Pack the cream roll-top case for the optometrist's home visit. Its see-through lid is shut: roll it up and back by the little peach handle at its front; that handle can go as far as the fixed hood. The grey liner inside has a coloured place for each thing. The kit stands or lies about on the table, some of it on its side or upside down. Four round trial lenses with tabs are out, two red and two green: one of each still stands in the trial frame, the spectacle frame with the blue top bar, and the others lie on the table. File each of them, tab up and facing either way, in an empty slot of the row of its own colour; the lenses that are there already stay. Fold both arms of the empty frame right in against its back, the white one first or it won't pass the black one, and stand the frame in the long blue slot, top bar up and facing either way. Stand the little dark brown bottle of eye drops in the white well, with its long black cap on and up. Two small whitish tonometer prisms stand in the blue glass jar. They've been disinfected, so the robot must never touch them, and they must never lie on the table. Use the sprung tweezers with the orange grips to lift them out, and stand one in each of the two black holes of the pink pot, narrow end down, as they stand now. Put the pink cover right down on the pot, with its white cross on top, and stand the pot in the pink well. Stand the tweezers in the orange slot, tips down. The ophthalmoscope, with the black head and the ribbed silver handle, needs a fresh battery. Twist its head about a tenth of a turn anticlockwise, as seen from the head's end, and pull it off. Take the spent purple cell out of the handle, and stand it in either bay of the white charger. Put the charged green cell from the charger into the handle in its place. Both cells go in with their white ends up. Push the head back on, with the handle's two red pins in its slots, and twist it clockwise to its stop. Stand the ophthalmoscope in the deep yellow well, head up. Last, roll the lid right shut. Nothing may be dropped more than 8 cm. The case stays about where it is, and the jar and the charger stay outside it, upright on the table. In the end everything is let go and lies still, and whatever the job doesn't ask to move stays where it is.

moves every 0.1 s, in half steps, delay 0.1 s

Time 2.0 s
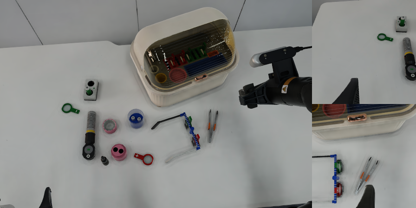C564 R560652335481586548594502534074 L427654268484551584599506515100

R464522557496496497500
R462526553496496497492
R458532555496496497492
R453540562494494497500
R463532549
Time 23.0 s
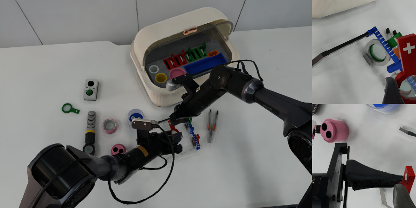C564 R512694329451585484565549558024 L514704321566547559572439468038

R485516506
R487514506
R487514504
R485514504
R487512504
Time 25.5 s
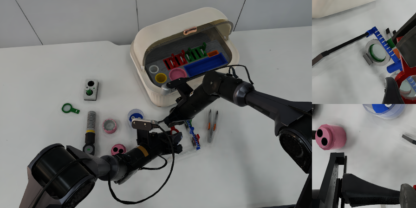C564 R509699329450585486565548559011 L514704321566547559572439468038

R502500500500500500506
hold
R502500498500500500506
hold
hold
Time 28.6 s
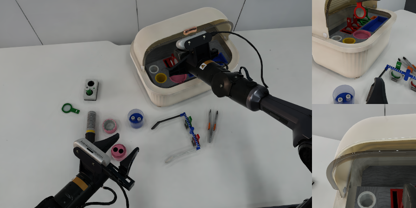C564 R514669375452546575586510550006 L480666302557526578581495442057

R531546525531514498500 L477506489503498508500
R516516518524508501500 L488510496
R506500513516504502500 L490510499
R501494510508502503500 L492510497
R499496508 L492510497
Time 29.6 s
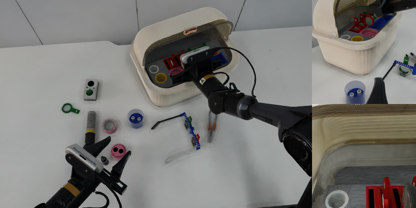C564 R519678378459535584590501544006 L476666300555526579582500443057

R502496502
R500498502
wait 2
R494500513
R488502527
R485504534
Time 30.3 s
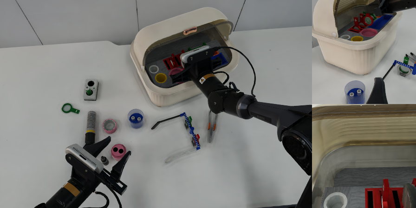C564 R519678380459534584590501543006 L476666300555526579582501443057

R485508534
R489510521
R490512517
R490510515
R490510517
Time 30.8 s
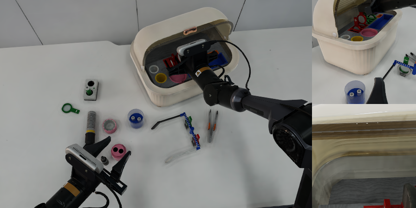C564 R516678386459533585590502543006 L476666300555526579582500443057

R492510513
R493508507
R496506501
R498512498497498495500
R499518496495498495500
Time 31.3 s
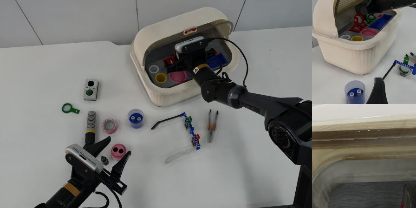C564 R515679388459533585590502543006 L476666300555526579582500443057

R499518496495498495500
R498518498495498495500
R498518498497500495500
R498514498
R498510498
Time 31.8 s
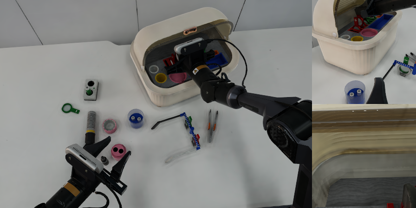C564 R515681388459535584590501543006 L476666300555526579582500443057

R498504498
R498504498
R498506498
R498504498
R498504498
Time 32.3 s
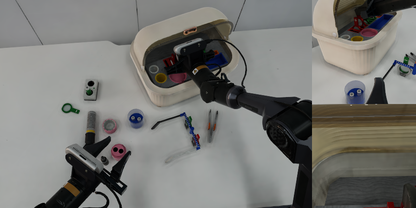C564 R515681388460535584590500543006 L476666300555526579582501443057

R500504498
R500504498
R498504498
R498504498
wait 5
R502504498
R503504496496500499500
R502504498
R502502502
R498502502500498500500
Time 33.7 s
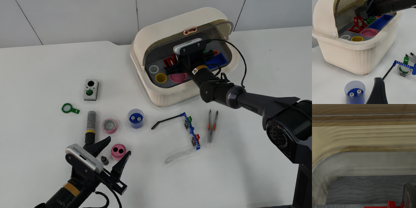C564 R515682388459537584590501543006 L476666300555526579582501443057

R494496501
R496490501
R496486499
R502486502
R508486503
R505486505
R503486505
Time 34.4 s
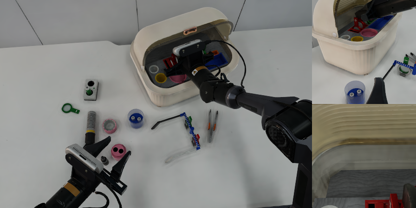C564 R515684388459539583590501544006 L476666300555526579582501443057

R501486504
R501486504
R501486504
R501486504
R501486504
R501486504
R502488502
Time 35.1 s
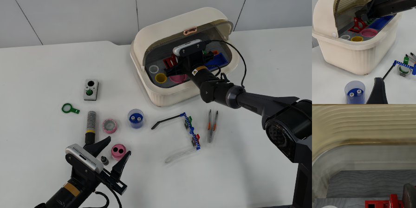C564 R515684388459538583590501544006 L476666300555526579582501443057

R502490502
R502492502
R502496500
R502496500
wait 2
R502508498
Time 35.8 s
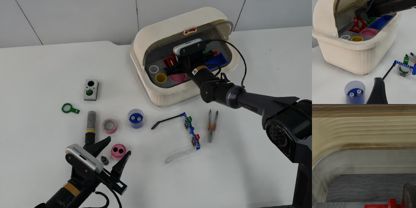C564 R515682388459537584590500544006 L476666300555526579582501443057

R500520498
R500528498502502502500
R500536500
R500534500
R498528498
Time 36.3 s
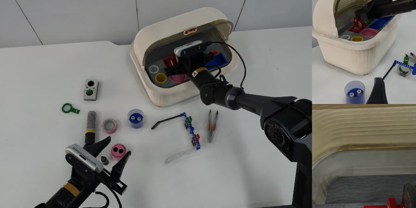C564 R515684388459534585590502543006 L476666300555526579582501443057

R500520498
R500518498
R500520498
R500520498
R500518498
R500516498
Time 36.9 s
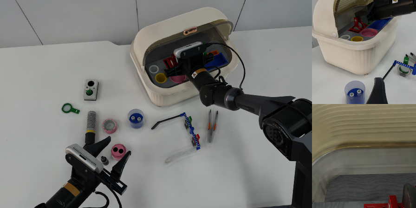C564 R515684388459533585590501543006 L476666300555526579582501443057

R500516498
R500516498
R500514498
hold
hold
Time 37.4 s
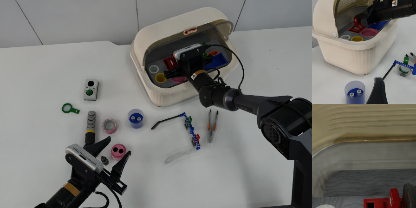C564 R515687388459534585590501543006 L476666300555526579582501443057

hold
R500498498498500500514
R500498498498500500505
hold
R500492502
R500490502
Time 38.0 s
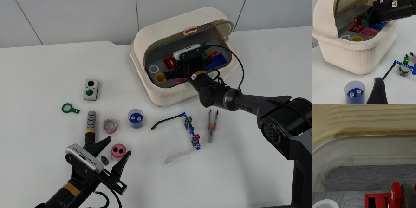C564 R515688388459537584590501543012 L476666300555526579582501443057

R500490502
R500490502
R510480475
R517472450
R510468431503498505500
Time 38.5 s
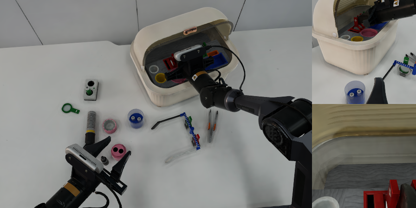C564 R516687386460537584590501543011 L476666300555526579582501443057

R495466424503498508500
R474470397498498516500
R463476374493498519500
R472490357487498518500
R485504350486500516500
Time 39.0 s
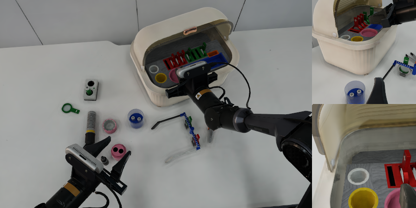C564 R515682365456537582589507544011 L476666300555526579582501443057

R503518351484500512505
R513528352485500508505
R524536356486498502505
R532544359486496498500
R545552369487496492500
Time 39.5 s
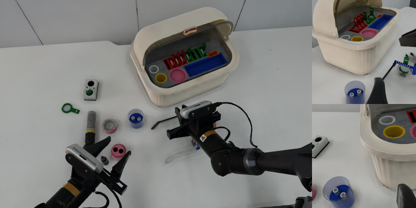C564 R517687333453545576588516545017 L476666300555526579582501443057

R556560377488498486500
R569562411493506481505
R577560440497514477505
R572548476501518480500
R567538497503520482500
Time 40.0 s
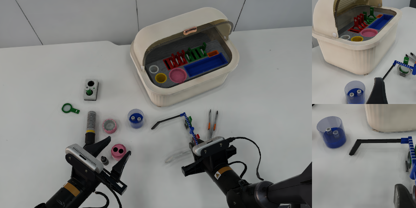C564 R529699313461555574590507542022 L476666300555526579582501443057

R540522504503514490500
R520510503503508496500
R506504499
R504502499
R502504498
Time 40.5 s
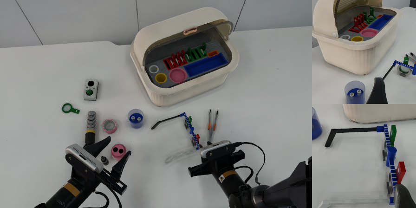C564 R536702313470556577594503535022 L476666300555526579582501443057

R502504498
hold
hold
hold
hold
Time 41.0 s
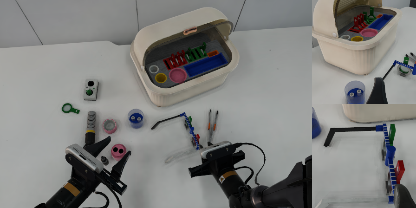C564 R536702313470556577594502535022 L476666300555526579582501443057

hold
R494510517
R489520533
R485518536
R475514535
R473510531
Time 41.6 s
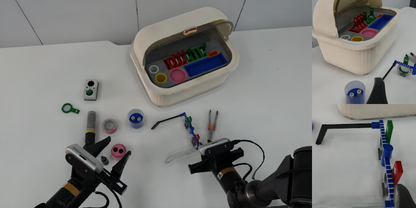C564 R536706316472557577594500535022 L476666300555526579582501443057

R478508529
R480506525
R483504522
R483502522
R483502522
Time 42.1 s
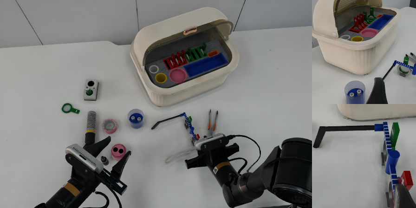C564 R535709320471558577594500535022 L476666300555526579582501443057

R483502522
R483502518
R486498514
R486496510
R489494508
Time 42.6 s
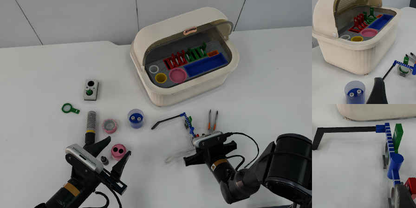C564 R534711322471558576594501535022 L476666300555526579582501443057

R489494508
R489494508
R489494508
R491494507
R495496503
hold
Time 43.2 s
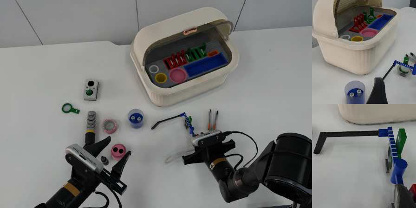C564 R532710323470557577594502535022 L476666300555526579582501443057

hold
R498500500502500500495
R498500500502500500495
R500500500502500500492
R500500500500500500492
R500500498500500500494
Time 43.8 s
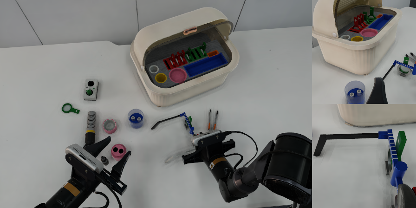C564 R532710324470556577594502535014 L476666300555526579582501443057

R498502498500500500495
R500502498500500500495
R500500500500500500495
R500500500500500500495
R500500500500500500495
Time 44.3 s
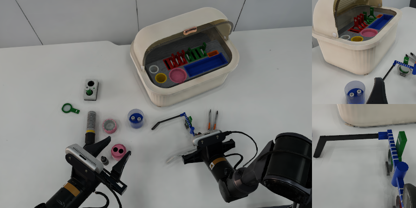C564 R532710324470556577594502535006 L476666300555526579582501443057

R500500500500500500506
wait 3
R500486498
R500472498498500498500
R500460498
R503456496
R503456496
R501456496
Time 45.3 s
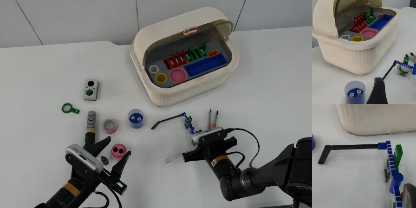C564 R532703324470555578594501535006 L476666300555526579582501443057

R498452498
R498446498
R490444503501498504500
R483446508503498510500
R460424523507496521500
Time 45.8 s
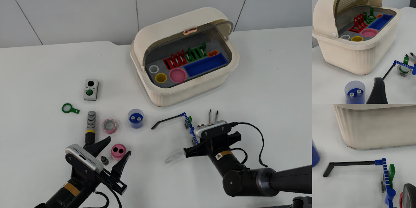C564 R532693324470554579594502534006 L476666300555526579582501443057

R445400535512496530500
R437380548516496533500
R436372555520496531500
R436378570521494525500
R438384580522492519500
